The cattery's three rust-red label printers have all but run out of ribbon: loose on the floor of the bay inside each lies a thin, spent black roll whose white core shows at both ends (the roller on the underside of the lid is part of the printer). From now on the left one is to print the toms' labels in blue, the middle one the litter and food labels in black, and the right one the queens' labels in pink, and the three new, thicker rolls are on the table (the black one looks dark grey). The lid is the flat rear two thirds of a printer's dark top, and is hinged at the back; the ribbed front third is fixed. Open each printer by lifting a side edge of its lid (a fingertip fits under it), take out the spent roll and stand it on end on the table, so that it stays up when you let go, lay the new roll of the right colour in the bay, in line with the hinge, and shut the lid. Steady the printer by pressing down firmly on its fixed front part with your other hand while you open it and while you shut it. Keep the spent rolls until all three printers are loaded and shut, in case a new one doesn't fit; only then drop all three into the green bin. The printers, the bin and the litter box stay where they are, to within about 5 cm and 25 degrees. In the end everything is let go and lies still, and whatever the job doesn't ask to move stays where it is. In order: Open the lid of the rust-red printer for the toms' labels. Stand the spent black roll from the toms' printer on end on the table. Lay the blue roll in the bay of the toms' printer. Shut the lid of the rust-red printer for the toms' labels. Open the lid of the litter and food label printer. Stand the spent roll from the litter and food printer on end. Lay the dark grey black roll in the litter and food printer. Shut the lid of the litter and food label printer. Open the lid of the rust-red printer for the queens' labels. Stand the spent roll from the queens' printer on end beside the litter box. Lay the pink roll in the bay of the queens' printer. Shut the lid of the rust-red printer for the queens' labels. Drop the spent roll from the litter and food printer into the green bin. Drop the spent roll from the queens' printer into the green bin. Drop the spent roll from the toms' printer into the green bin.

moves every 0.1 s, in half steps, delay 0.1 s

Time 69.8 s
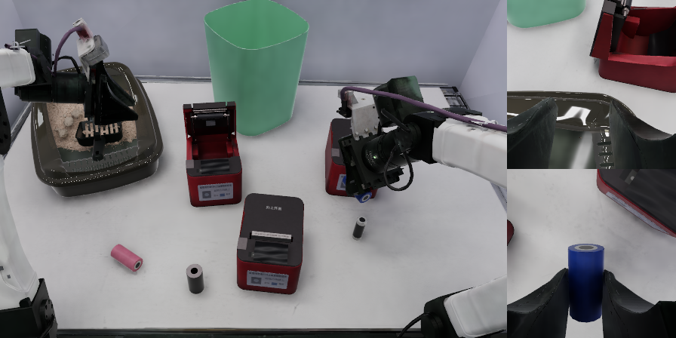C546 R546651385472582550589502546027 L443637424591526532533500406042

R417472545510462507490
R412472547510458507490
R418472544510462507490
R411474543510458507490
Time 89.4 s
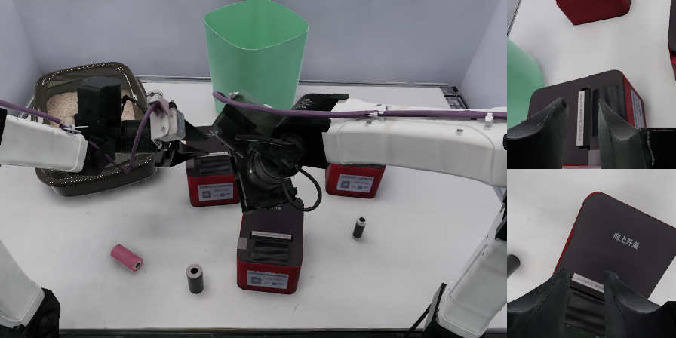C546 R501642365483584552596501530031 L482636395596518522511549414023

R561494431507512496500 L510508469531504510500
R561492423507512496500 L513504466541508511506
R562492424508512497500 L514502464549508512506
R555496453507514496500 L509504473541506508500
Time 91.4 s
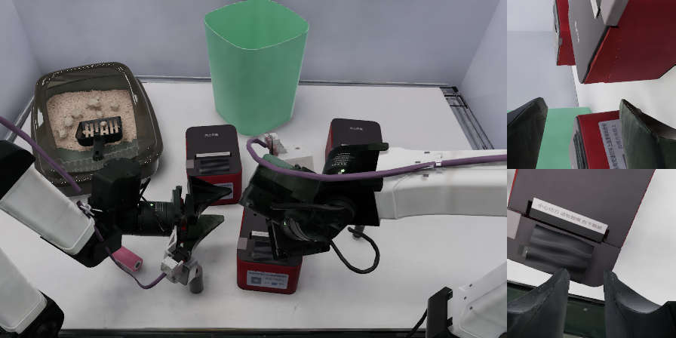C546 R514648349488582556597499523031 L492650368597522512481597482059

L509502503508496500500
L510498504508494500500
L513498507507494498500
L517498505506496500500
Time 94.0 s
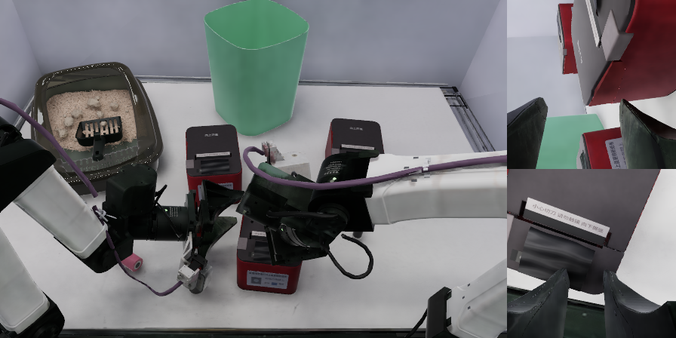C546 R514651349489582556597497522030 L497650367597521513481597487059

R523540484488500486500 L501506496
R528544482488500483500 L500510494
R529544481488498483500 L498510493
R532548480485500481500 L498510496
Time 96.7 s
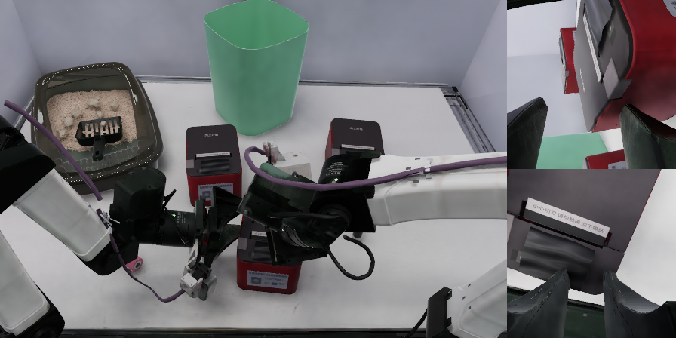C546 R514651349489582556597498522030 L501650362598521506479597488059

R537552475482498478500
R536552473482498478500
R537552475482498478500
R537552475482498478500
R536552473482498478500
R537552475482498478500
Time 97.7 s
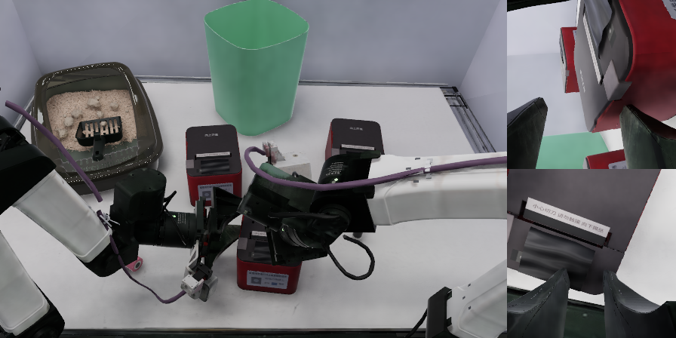C546 R514651349489582556597498522030 L502650362597521507480597488059

R539552473482498478500
R537552475482498478500 L506498500497502500500
R537552475482498478500 L513496501
R536552473482498478500 L513488507490500496486
R536552473482498478500 L510478512486498495486
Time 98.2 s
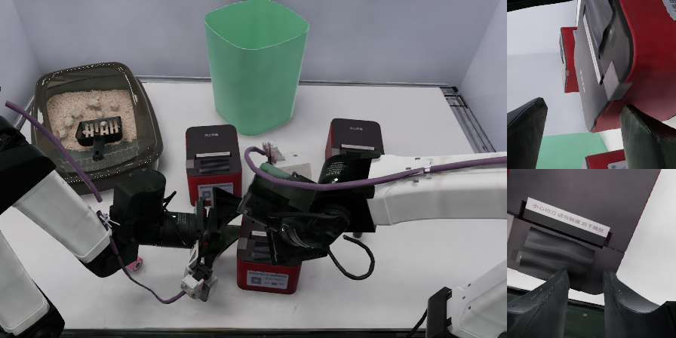C546 R514651349489582556597498522030 L502650362597521507480597487057

R537552475482498478500 L509470519477496492476
R537552475482498478500 L512458525476498488486
R537552475482498478500 L512454528467498488483
R536552473482498478500 L515450528461500489491
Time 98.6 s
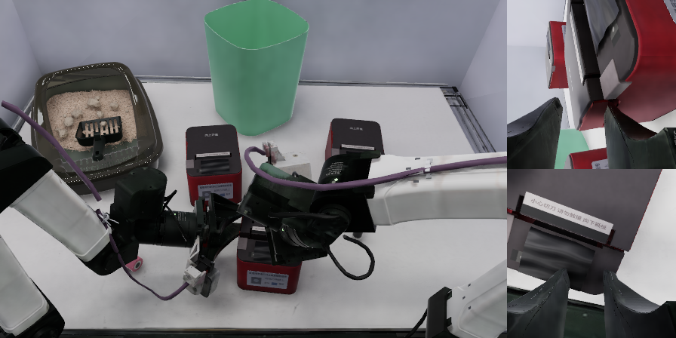C546 R514651349489582556597498522030 L501651362597523507480594474032

R539552473482498478500 L515450531456500489487
R536552473482498478500 L514456529452500490492
R537552475482498478500 L511464527446500493494
R537552475482498478500 L509468525445500495500
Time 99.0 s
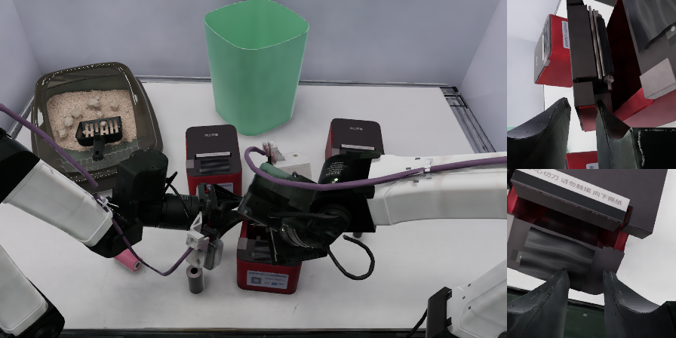C546 R514651349489582556597498522030 L502648366598520505484587454019

R537552475482498478500 L508468529445498498500
R536552473482498478500 L507470531443498499500
R537552475482498478500 L507474531443498499500
R537552475482498478500 L505476530443498499500
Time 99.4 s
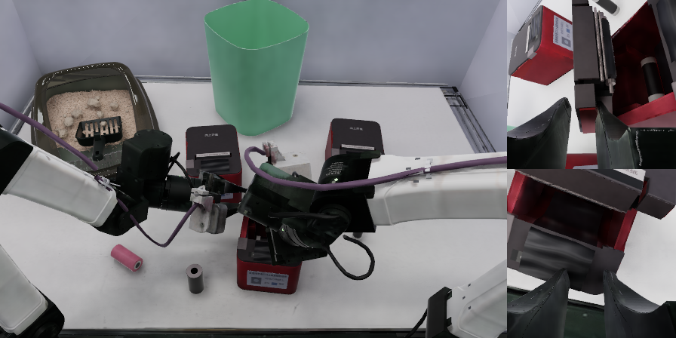C546 R514651349489582556597498522030 L503645370598521503487572432018

R537552475482498478500 L505480530442500498500
R536552473482498478500 L507484528441500499500
R536552473482498478500 L505486527441500499500
R537552475482498478500 L505488527441500502500
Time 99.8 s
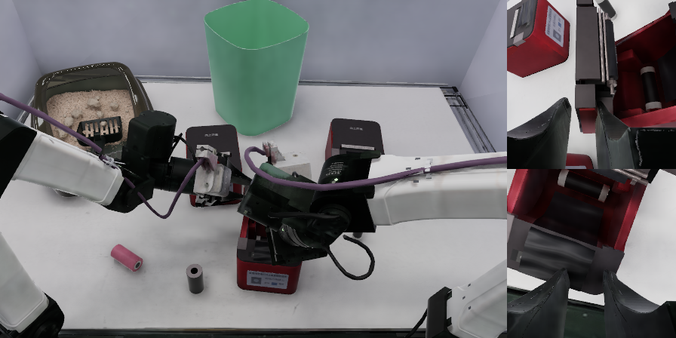C546 R514651349489582556597498522030 L503644374598521500489554416018

R539552473482498478500 L504490525441498502500
R536552473482498478500 L504492525439498504500
R537552475482498478500 L501496523439498504500
R537552475482498478500 L501496523441498502500
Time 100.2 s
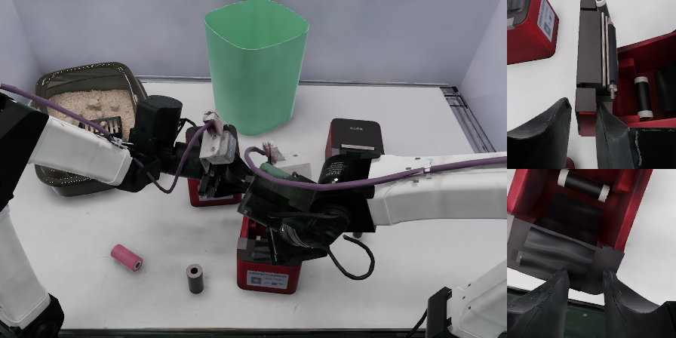C546 R514651349489582556597498522030 L504644378598522497491526404018

R536552473482498478500 L499498521446498502500
R536552473482498478500 L499498518453498503500
R537552475482498478500 L499496513462500503500
R537552475482498478500 L498496511470500502500
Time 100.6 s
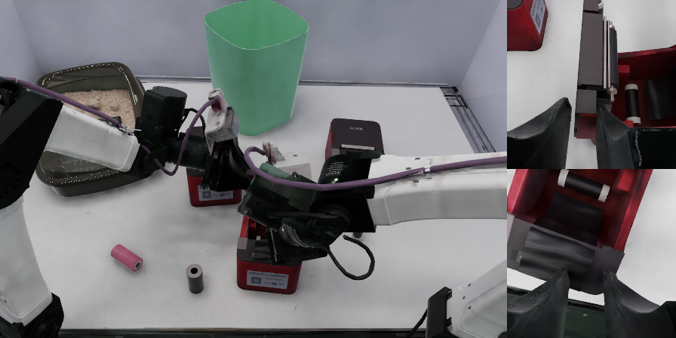C546 R514651349489582556597498522030 L505644380598521494493505400018

R537552475482498478500 L496494513482498502500
R539552473482498478500 L496494516490498502500
R539552473482498478500 L496494516494498500500
R536552473482498478500 L496494516494498500500
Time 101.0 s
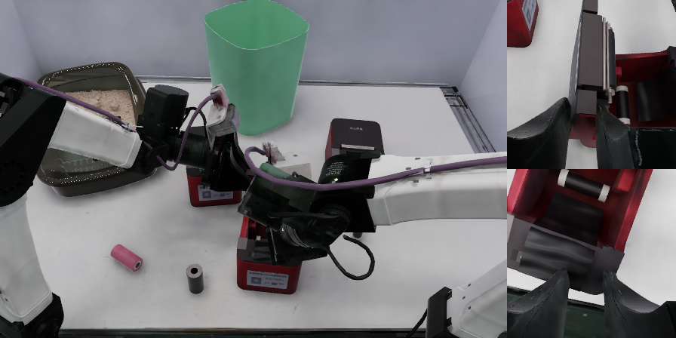C546 R514651349489582556597498522030 L505644380597521491492495400018

R539552473482498478500 L481486512497502500520
R537552475482498478500 L465480508500504500520
R528540479487498482500 L446472508510506498514
R518528484491498489500 L436472495515510498500
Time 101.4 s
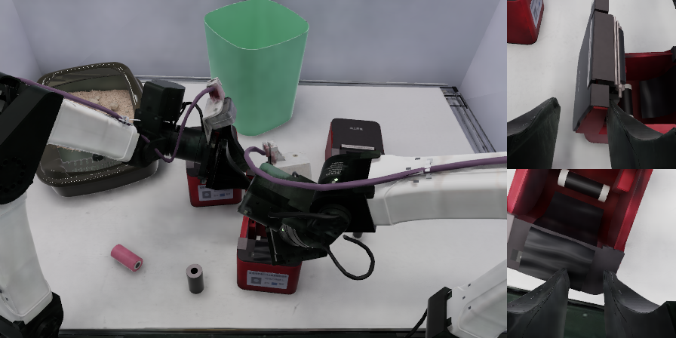C546 R514651349489582556597498522030 L502644382597522492494493400037

R505502488496498496500 L447464472519510506500
R493474496500498503500 L460460452519512515500
R494478497 L478470447513512515500
R505452488499500501505 L485482445509508522500
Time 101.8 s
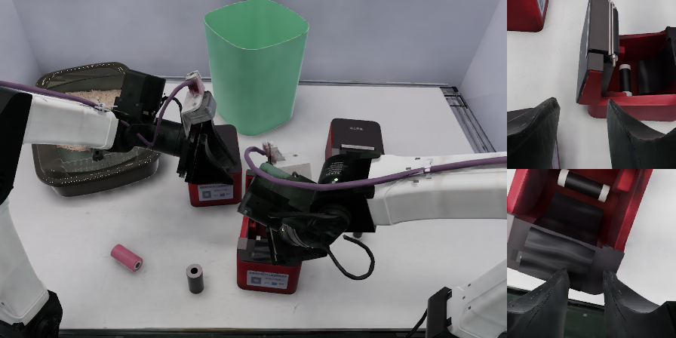C546 R514651349489582556597498522030 L495640383597524493493497400038

R518430481499500501505 L492496444505506530500
R530408473 L495500435504504537500
R530422476 L495496449505504530500
R543424474 L500486462507502531500
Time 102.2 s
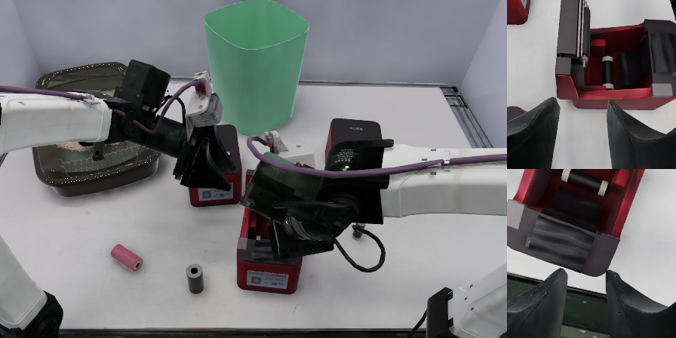C546 R514645347488582556597498523034 L494637376594534491491499400038

R557432471 L506482473505500535500
R565424468 L515476473506502538500
R553436476 L508484474504502531500
R556434475501504499507 L509502473503500538500
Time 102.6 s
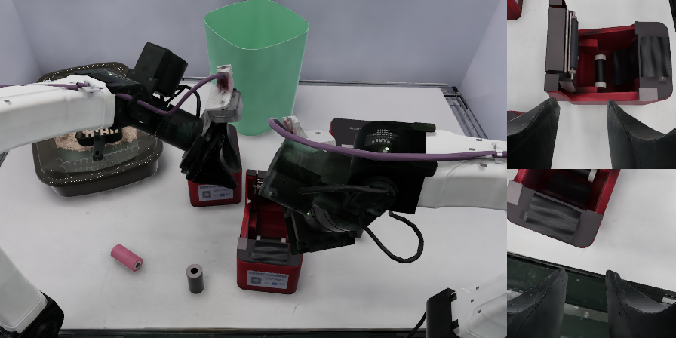C546 R520634342486582555597500524034 L497631372588548491489501401038

R559438475501504496507 L512520473502498545500
R550444481503504494505 L515518475501500542500
R548448487503504497500 L519532477502500545500
R545458493504504496500 L512544481500496550500
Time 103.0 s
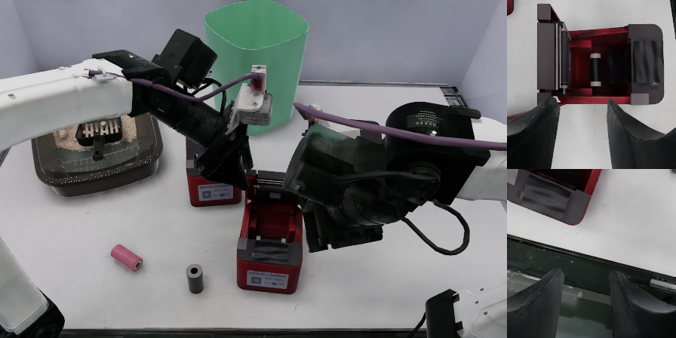C546 R525626338485583554597501524041 L502630369579561492488502401038

R537466496504504496500 L507542484500496544500
R527472498506504497500 L505542483501498537500
R520478502506504497500 L495540487502498530500
R517482505507504498500 L497536492502498524500
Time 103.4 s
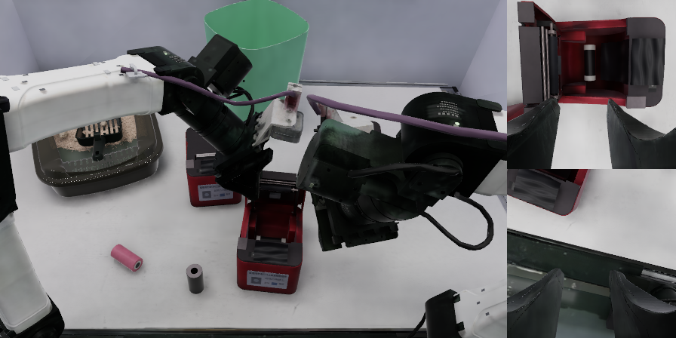C546 R528624337487583554597500524041 L505635367567573492489500401038

R514480508506504500500 L500532492502500521500
R512480508507504501500 L503526491502500518500
R510480507507502501500 L501522493503502517500
R509484508506502500500 L503520491502502515500
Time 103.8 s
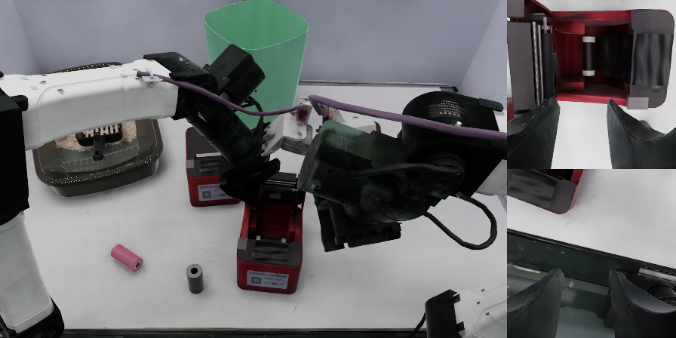C546 R529623337488583554597499523041 L506639367561579494490500400038

R507490504 L501522490502502515500
R504496504 L500520492502502513500
L497514492502502510500
L496508493502502507500
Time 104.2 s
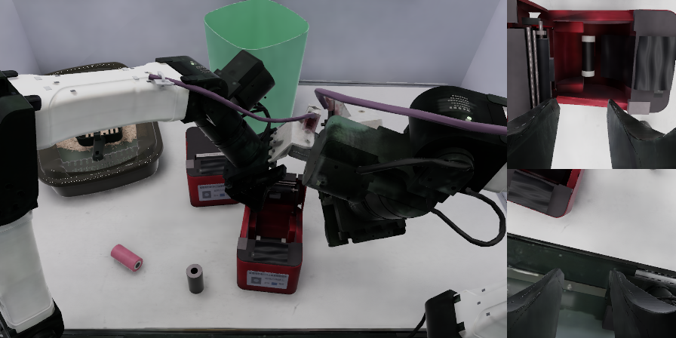C546 R530622337488582556597498523041 L507641366558582494490500400038

L496506493502504507500
L497506492500504506500
L497506492500504506500
L497504492502504504500
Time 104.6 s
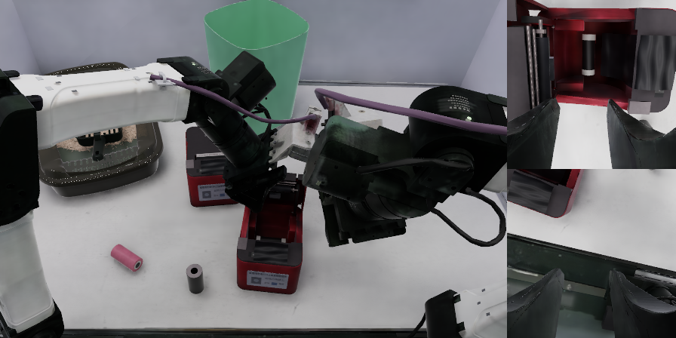C546 R530622337489582556597498523041 L507642366557582494491500400038

L497502494
hold
hold
hold
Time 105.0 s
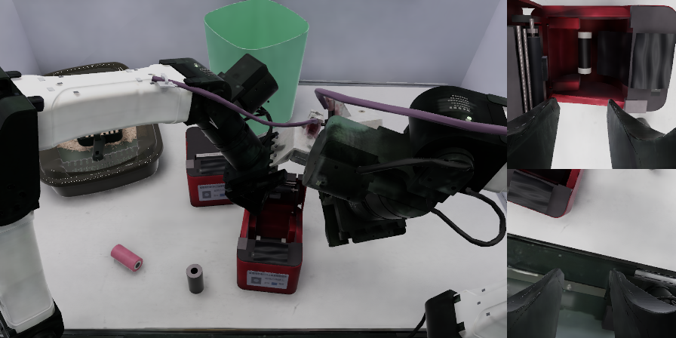C546 R530622337489582556597498523041 L506642365555583494490499400038

hold
hold
L504512501500502506500
L506526500500502511500
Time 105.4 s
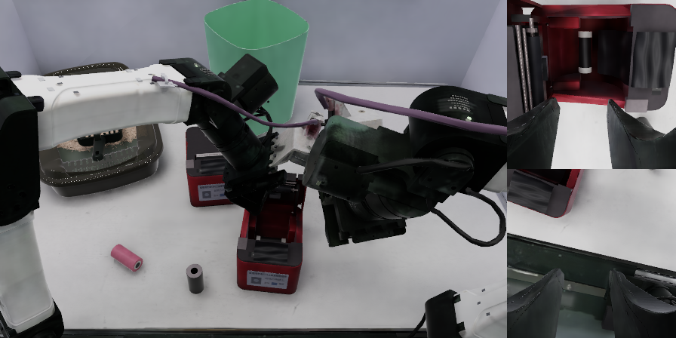C546 R530622337489582556597498523041 L506642365555583494489500401038

L511550500501502523500
L513570498503502532500
L511584500504500537500
L507588501504498537500
